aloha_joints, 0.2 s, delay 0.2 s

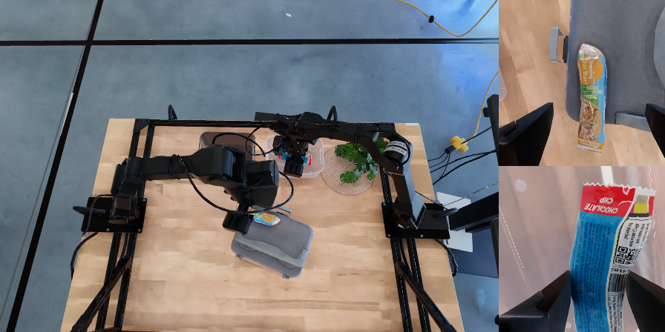R joints -31 123 92 -57 1 -19, 216 -109 36, 3 2 -100, 98 -21 3, 35. L joints 0 112 123 -82 7 16, -25 33 255, -12 -32 -94, -95 32 1, 65. Camera -253 37 1066, 39 2 -92, 2 -100 -1
[0.001, 1.947, 2.152, -1.432, 0.113, 0.286, 0.82, -0.535, 2.142, 1.608, -1.002, 0.024, -0.330, 0.44]

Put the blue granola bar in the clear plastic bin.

[0.001, 1.977, 2.189, -1.458, 0.109, 0.297, 0.82, -0.537, 2.156, 1.608, -0.996, 0.021, -0.339, 0.60]
